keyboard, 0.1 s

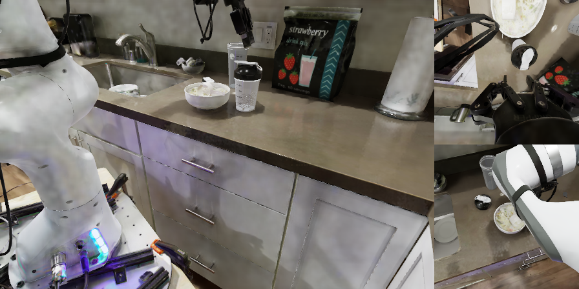R 99 119 818, 34 93 -11, 31 0 95, 56. Camera 352, 0 51 86, 100 0 0

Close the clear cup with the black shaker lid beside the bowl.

esc
